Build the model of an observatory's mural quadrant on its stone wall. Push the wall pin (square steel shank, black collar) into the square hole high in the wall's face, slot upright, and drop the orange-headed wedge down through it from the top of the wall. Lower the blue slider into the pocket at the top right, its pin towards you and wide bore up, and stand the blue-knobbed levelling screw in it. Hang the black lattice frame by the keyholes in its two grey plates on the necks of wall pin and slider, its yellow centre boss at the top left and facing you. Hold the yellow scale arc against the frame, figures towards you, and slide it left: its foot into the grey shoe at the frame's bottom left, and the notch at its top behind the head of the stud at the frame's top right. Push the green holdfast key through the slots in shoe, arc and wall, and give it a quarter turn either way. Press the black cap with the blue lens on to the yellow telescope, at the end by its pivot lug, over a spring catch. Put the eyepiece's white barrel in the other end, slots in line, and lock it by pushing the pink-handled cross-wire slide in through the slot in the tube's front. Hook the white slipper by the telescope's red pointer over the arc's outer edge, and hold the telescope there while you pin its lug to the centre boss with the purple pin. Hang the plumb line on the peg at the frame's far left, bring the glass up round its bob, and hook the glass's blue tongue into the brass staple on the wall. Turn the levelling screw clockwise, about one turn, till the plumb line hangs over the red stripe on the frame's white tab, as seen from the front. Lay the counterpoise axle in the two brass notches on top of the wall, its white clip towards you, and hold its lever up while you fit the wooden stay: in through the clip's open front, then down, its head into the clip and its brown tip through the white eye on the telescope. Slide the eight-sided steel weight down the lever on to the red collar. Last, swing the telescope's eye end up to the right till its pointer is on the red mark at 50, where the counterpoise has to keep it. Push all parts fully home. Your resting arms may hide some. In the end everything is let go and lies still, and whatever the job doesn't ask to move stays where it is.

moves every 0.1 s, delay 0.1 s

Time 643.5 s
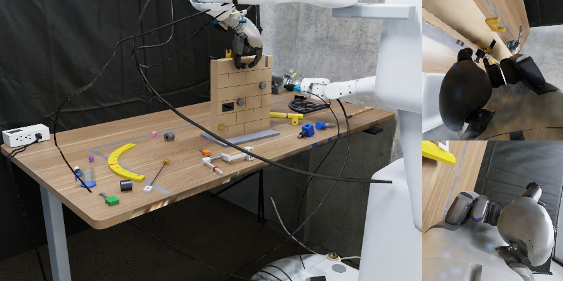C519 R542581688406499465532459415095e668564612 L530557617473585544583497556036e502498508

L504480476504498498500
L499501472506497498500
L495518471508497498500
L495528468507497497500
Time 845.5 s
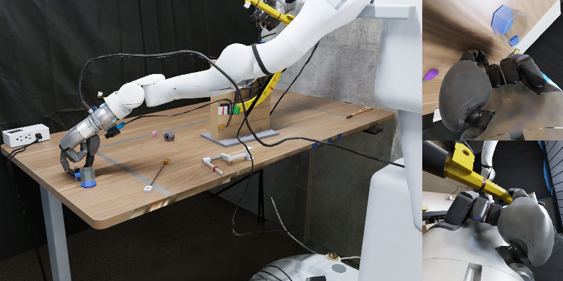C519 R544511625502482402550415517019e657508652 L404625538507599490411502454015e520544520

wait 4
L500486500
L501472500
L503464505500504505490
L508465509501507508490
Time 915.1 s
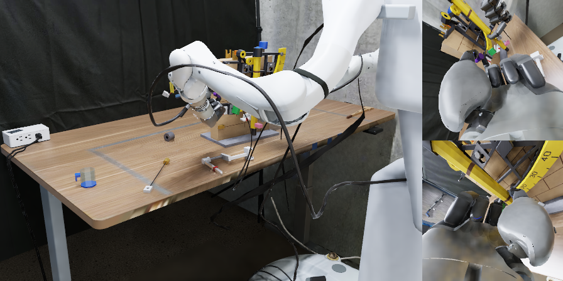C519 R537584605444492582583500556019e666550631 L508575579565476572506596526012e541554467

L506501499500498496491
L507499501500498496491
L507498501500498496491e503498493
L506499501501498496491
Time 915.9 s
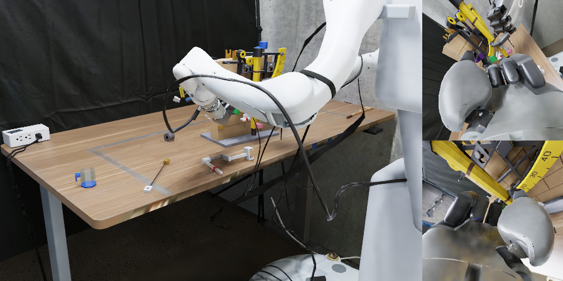C519 R537584605444492582583500556019e666550631 L512574580559471575512595528012e543554465

L501503498
hold
hold
hold
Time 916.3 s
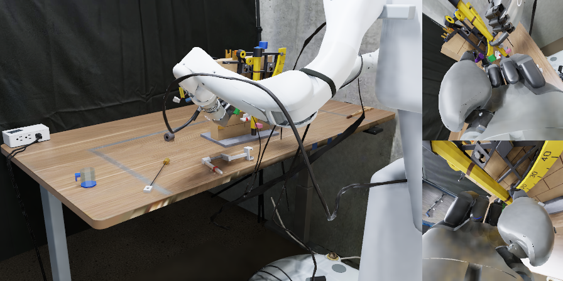C519 R537584605444492582583500556019e666550631 L512575579560471575513595527012e543553464

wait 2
R498500504
R495500507
R494499509501501500490
R495499509
R496499506
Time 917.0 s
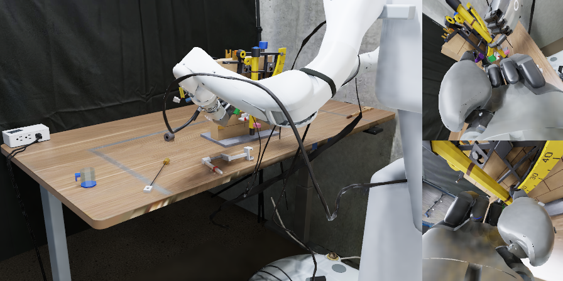C519 R536585608444492583583500556019e665549632 L512575579560471575513595527012e543553464

R496499506
R496498506
R496498506
R496498507
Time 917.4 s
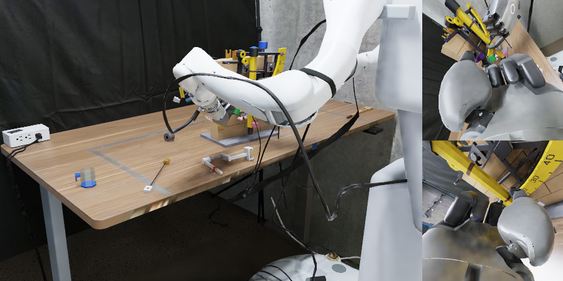C519 R534584609444492583583500556019e664549632 L512575579560471575513595527012e543553464

R497499505
R499499503
hold
hold
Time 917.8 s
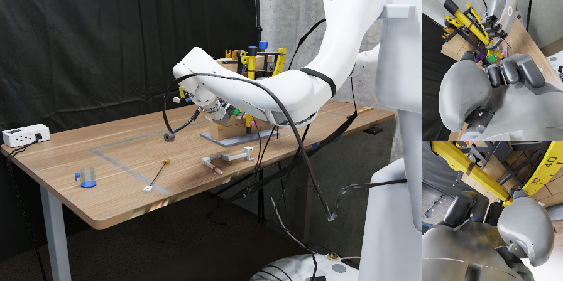C519 R534584610444491583583500556019e664548632 L512575579560471575513595527012e543553464

hold
R500498501
R500497501
R500497501
R500497500
R500497501
R500497502
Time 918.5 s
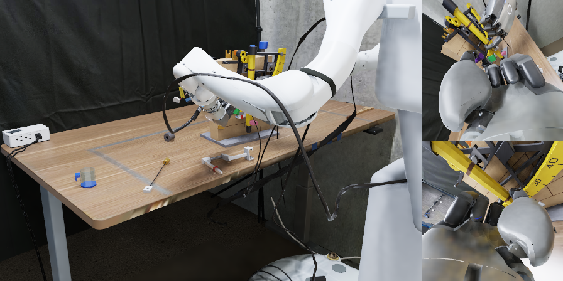C519 R534583610444492582583500556019e664548633 L512575579560471575513595527012e543553464

R500497502
R501497501
R501497502
R500497503
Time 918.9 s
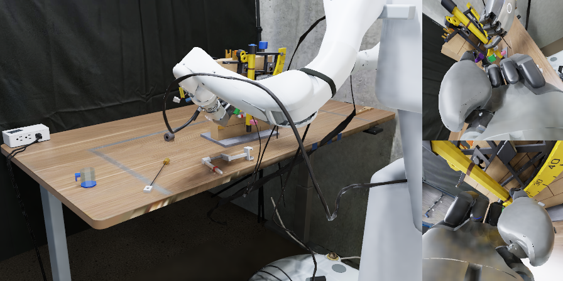C519 R533582610444492582583500556019e664548633 L512575579560471575513595527012e543553464

R500497503
R501497502
R501495502
R500494503
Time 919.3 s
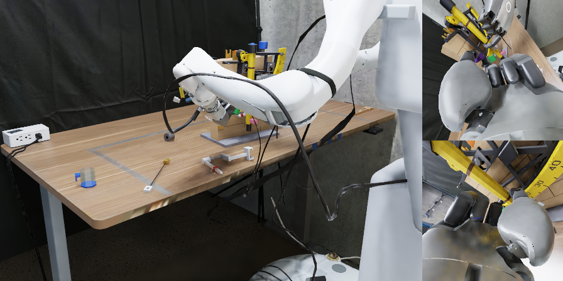C519 R533582610444492582583500556019e664548633 L512575579560471575513595527012e543553464

R500493503
R500493503500501500490
R500495503
R500496503499501499490
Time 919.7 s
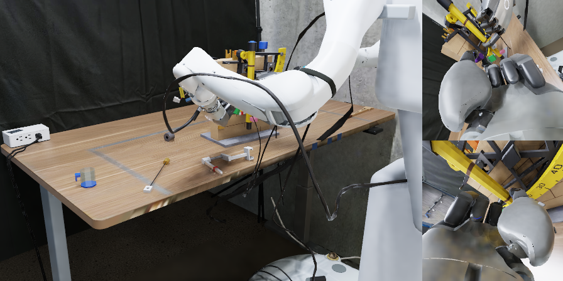C519 R533580610444492582583500556019e664547634 L512575579560471575513595527012e543553464

R501498503
R500497503
R500498502
R501499502
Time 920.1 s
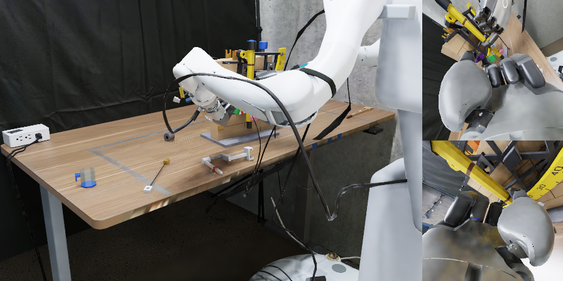C519 R533579611444494583583500556019e663547634 L512575579560471575513595527012e543553464

hold
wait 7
L510486508
L520473516
L523463521e495493496
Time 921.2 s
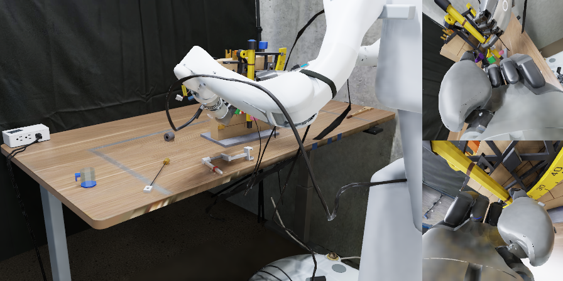C519 R533579611444494583583500556019e663547634 L517570582559471575514596526012e542553464

L521465520500499501491e488479484
L523473517
L525477515
L522480514e488480490
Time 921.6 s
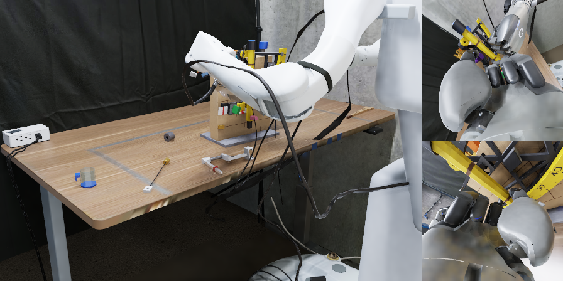C519 R533579611444494583583500556019e663547634 L525556590558471576513595527012e539548461

L519484513499500501491e489482492
L516492510
L513495508
L509496507
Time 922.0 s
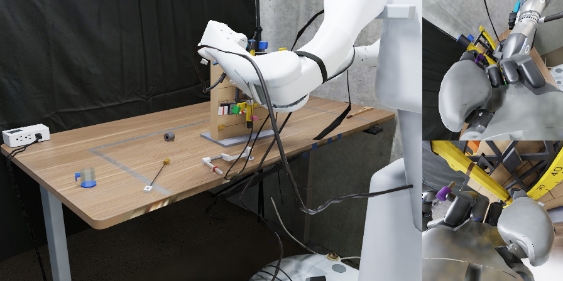C519 R533579611444494583583500556019e663547634 L531551594558471576513596526012e536543460

L505496504
L504497504
L504497505
L506496505
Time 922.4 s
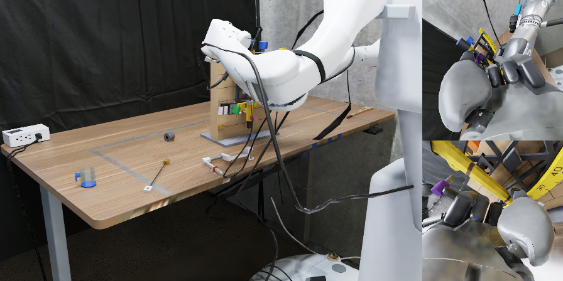C519 R533579611444494583583500556019e663547634 L533550596558472576513596526012e535543460

L506496505
L505497505
L504497503
L502498502
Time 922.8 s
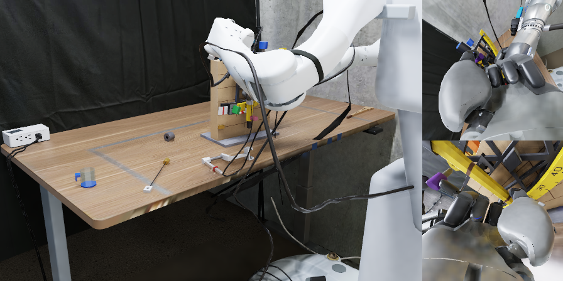C519 R533579611444494583583500556019e663547634 L536549598558471576513596526011e534543461

hold
hold
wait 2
L499500502499502499491
L500500505497504498491
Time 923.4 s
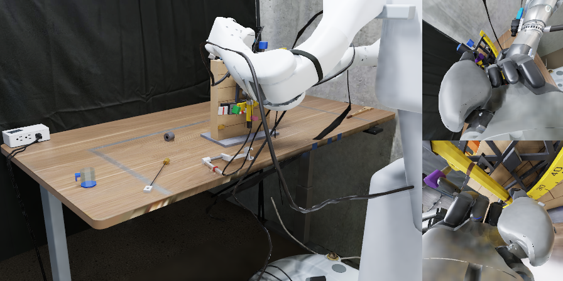C519 R533579611444494583583500556019e663547634 L536549598559472575513596525011e533542462

L499500504498503499491
L498500502
hold
hold
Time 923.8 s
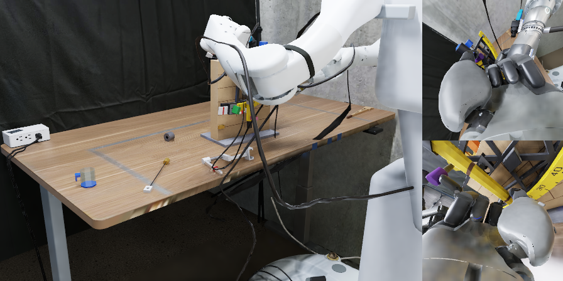C519 R533579611444494583583500556019e663547634 L536549599561472574515596523011e530540463

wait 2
L499500502
L498500503
L498500503
L497499503
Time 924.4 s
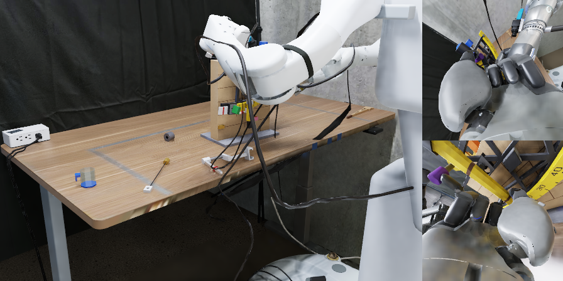C519 R533579611444494583583500556019e663547634 L535549600561473574515596523011e530540464

L498499503
L498500503
L499500503
L499500503
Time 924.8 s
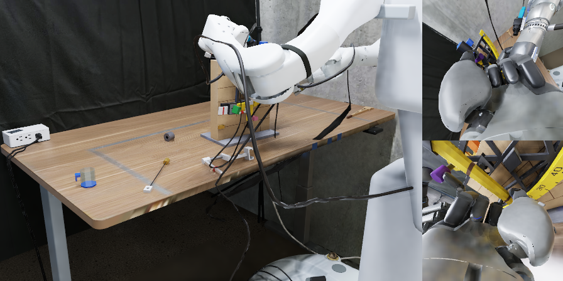C519 R533579611444494583583500556019e663547634 L534549601561472574515596523011e529540465

L499499502
L498499502
L497500502
L497500502
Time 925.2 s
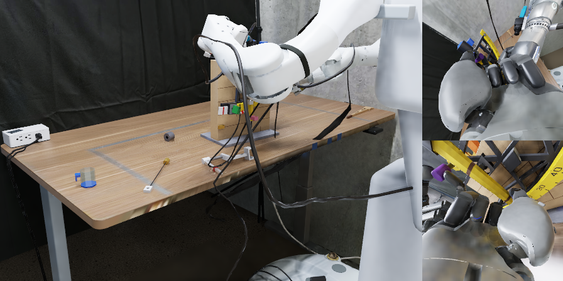C519 R534579611445494583583500556019e663547634 L534549602561472574515596523011e528540466

L498501502
L499501502
L499501502
L498500502
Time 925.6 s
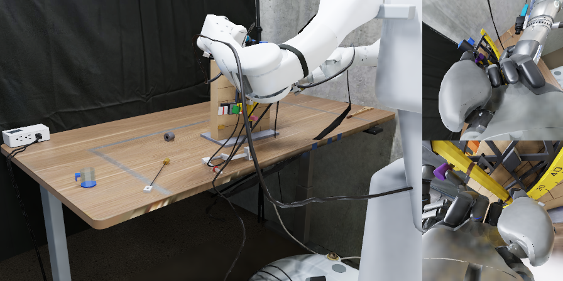C519 R534579611445494583583500556019e663547634 L534549603561472574515596523011e528540467

L497500504
L496500506
L496500504
L498500502
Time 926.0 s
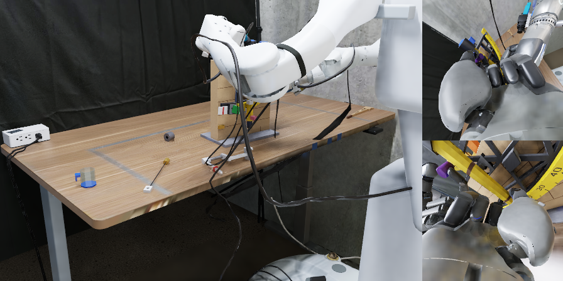C519 R534579611445494583583499556019e663547634 L533549604561472574515596523011e527540468

hold
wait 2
L499500500500500500517
L499500500500500500517
L499500500500500500511
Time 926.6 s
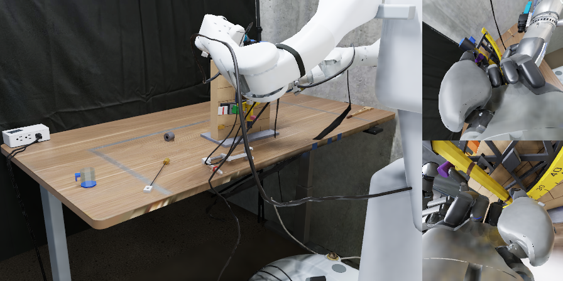C519 R534579611445494583583500556019e663547634 L532549604561472574515596523021e527540468

hold
hold
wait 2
R498500499499500502490 L503500497
R497501498499500503490 L505500493
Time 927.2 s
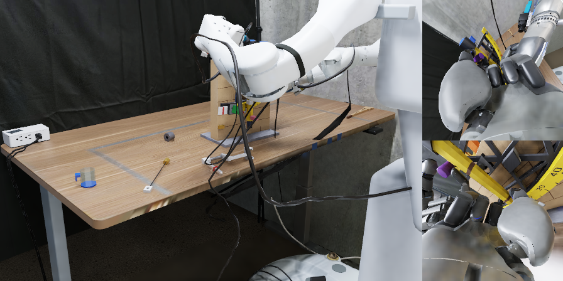C519 R533579611445493583583501555019e664547634 L532549604561472574515596523022e527540467

R497502498498500503490 L507500491
R497502498498500503490 L507500490
R497501498 L505500494500500500476
R498501499499500501490 L503500498500500500476
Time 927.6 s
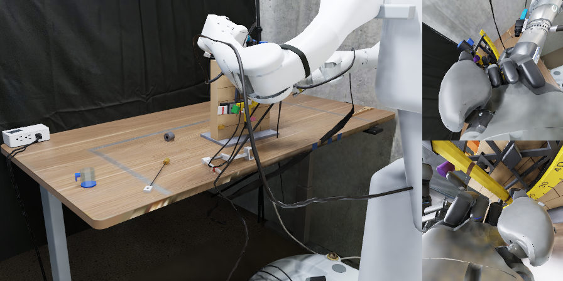C519 R532579610445493583583505555019e664548633 L535549601561473574515596523002e529540465

R499501500499500501521
R499501500499499500521
R500501500500499500517
R501502501
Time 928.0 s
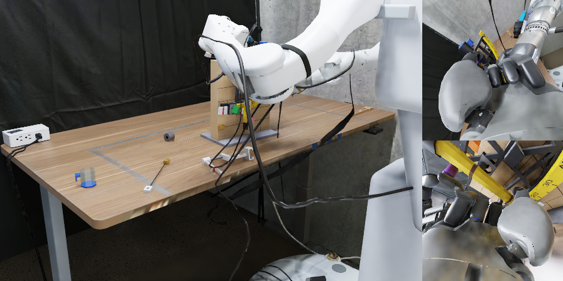C519 R531579610445493583583507556034e664548633 L535549601561472574515596523000e529540465

R501503500
R501504499
R501503500
hold
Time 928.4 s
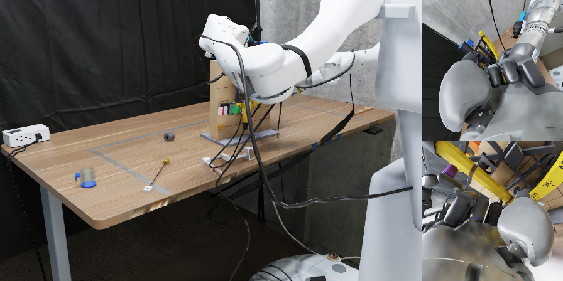C519 R532579610444493583583506556034e664548633 L535549601561473574515596523000e529540465

hold
L498500502
L496500505
L495500506
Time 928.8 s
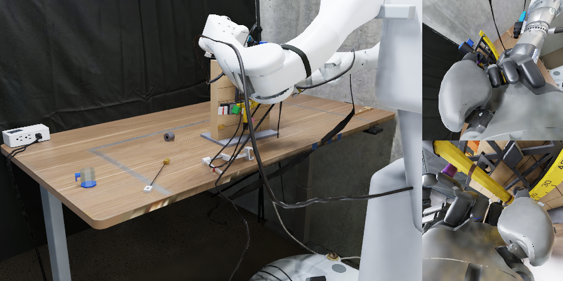C519 R532579610444493583583506556034e664548633 L535549601561472574515596523000e529540465

L494499507
L492499508
L490499508
L487499509
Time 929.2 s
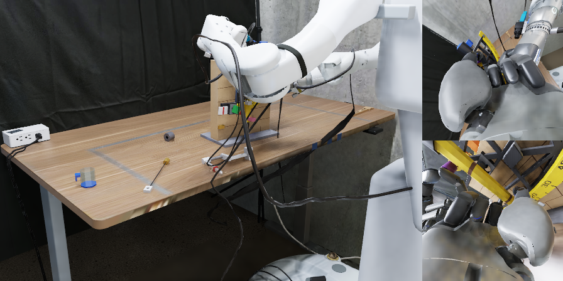C519 R532579610444493583583506556034e664548633 L536550603563472573516596522000e527540468

L485498509
L484497510501497501500
L489498508
L490497506e494495503
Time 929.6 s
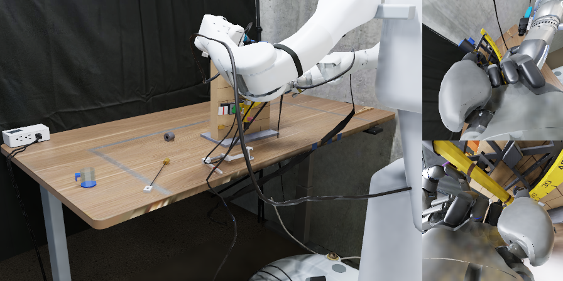C519 R532579610444493583583506556034e664548633 L533549606563472573516596523000e525540470

L491496504
L491498503
L491500503
L491498503
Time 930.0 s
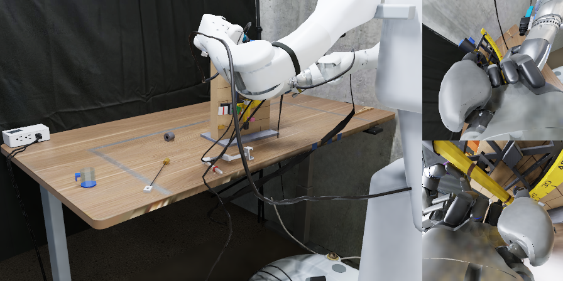C519 R532579610444493583583506556034e664548633 L533549606563473573516596523000e525539470

L491496503
L491498503
L491499503
L494499499
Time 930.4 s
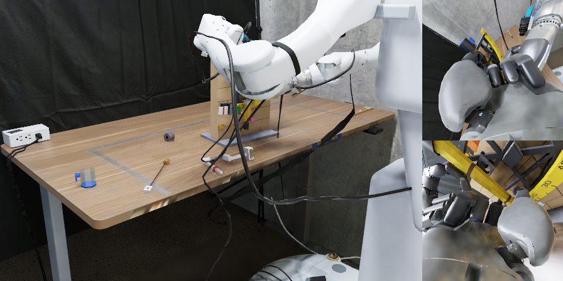C519 R532579610444493583583506556034e664548633 L533549606563472573516596523000e525539470

L496499495
L498499493
L499499496
L500499496
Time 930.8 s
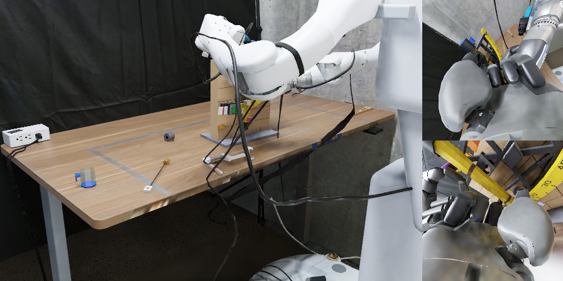C519 R532579610444493583583506556034e664548633 L533549604561472574515596523000e526539468

L502499495
L503499494
L504500493
L503500495
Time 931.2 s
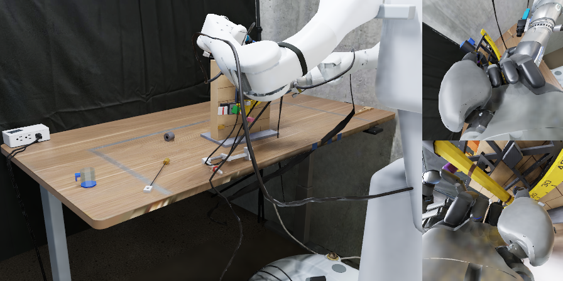C519 R532579610444493583583506556034e664548633 L534549602561472574515596524000e528539466

L502501497
hold
hold
hold
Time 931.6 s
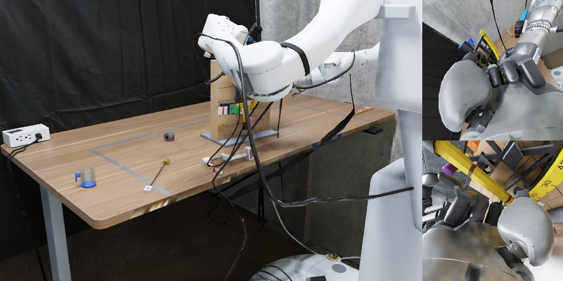C519 R532579610444493583583506556034e665548632 L534549601561472574515596524000e529539464

hold
R508499489 L494501488500500500514
R516498478 L488503476500500500508
R518496472497500501500 L479513474498500506507
R516494472494499501500 L475520477497500511500
R505489481488497503500 L475521483497500515500
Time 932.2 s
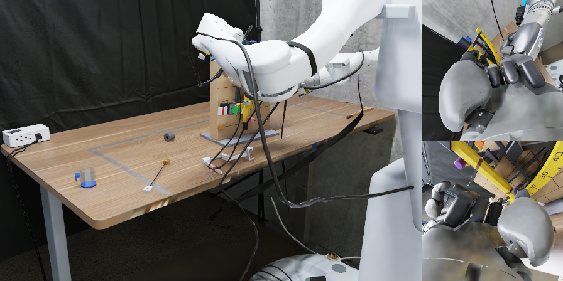C519 R538577599443498582581511557034e667549631 L527555591565482574504598521009e531538460

R496486489483496505500 L476522487497501517500e500492494
R491483496482496506500 L477522489496502518500e497487492
R490483496482496506500 L479524488495502519500
R490484496483496506500 L479524487496503519506
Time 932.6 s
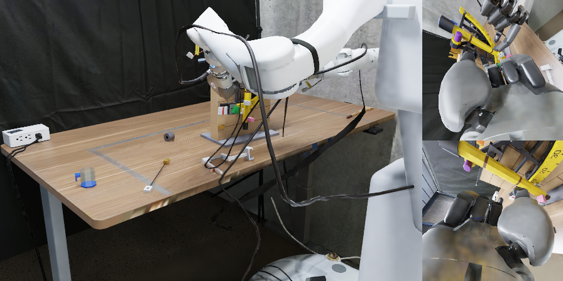C519 R535572596438513577577530557034e670548632 L518563587568502573480597516009e531535458

R490484496483496505500 L480523486496503518506e502487488
R491485496483496505500 L479522485496502518505e502481485
R490484496483496506500 L480524483495503519500
R494491499490498503500 L490516489496502510500
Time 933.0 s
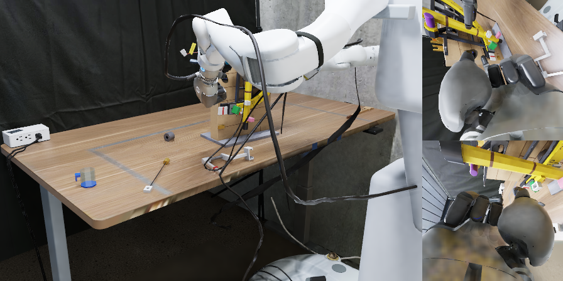C519 R531566592431526567570550552034e672546633 L508572581567525570455588512015e533532454

R495492499490498503500 L490515489497502510500
R493488495485496504500 L482519486496503516500
R494491499490498503500 L488515489497502510500
R494491500490498503496 L490515490497502510500
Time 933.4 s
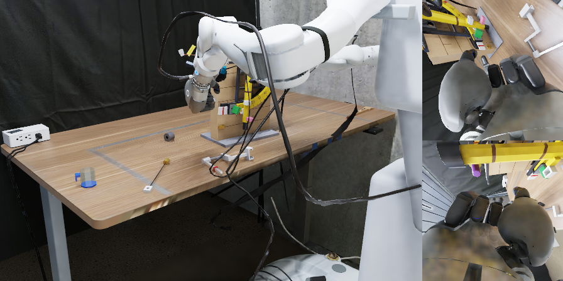C519 R529563591427533560566560546034e672546633 L503578577564538566442580510015e534529451

R492489495485496505500 L481519487496502515500
R494490498490498504500 L488515489497502510500
R494491497490498503500 L489516489497502510506
R492488493485496504500 L481520486496503515506
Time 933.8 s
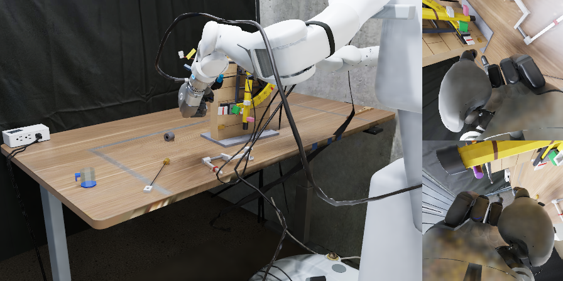C519 R527560589423540550561570537033e672546633 L496584573558552563428569509018e536527449

R493490497490498503500 L487516489497502510500
R497496501497500501500 L488518488497502510500
L481521486496503515500
L487519488497502510500
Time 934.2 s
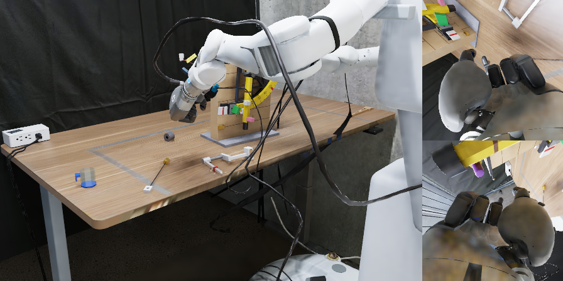C519 R525558589421542545558575532033e671547632 L488590569547566558415552510020e537526447

L488520487497502509505e506504497
L481522485496502514505e506505497
L487519488497501510500
L488520488497502510500
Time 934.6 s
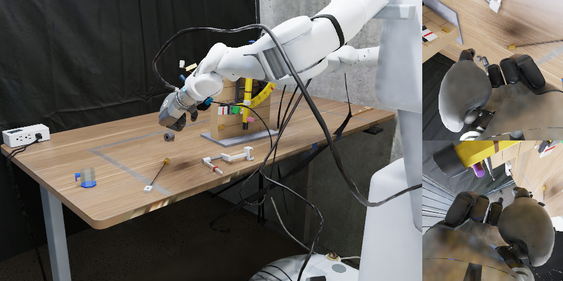C519 R525557589421542545558575532033e671547632 L482596564538575554408539510024e539526445

L481522485496503514500
L485520486496501510500
L488520486497501509505
L485518487497502512505e504507500
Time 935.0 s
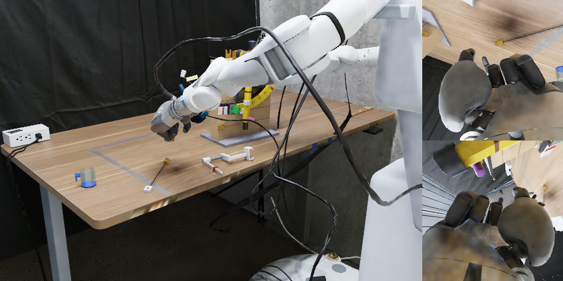C519 R525557589421542545558575532033e671547632 L475602560525583550403522512026e539526445

L485520485496501511500e504509501
L492512493498500505500
L493509495499501504500
L491508495499501506500
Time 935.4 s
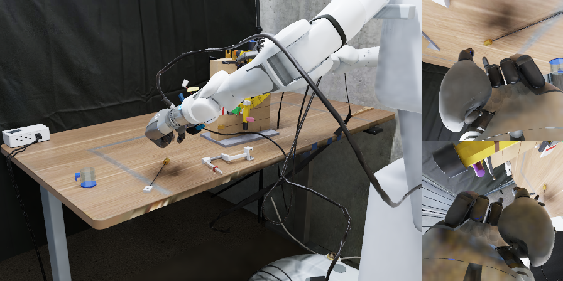C519 R525557589421542545558575532033e671547632 L471608556517587547402512513028e540528445

L491510493499501506500
L493508495499501504500
L494506495499500504500
L494505496499500504500
